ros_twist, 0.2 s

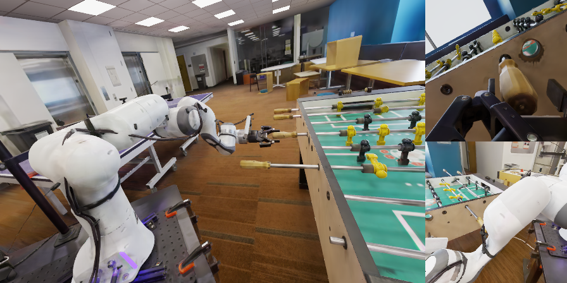R 801 203 75, 69 -72 0, -64 -61 -47, 66. Camera 170 -440 490, 32 85 -41, 89 -42 -19

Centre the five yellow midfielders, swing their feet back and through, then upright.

twist: {linear: {x: -0.001, y: 0.002, z: -0.001}, angular: {x: 0.00, y: 0.00, z: 0.00}}
gripper: {position: 0.066}
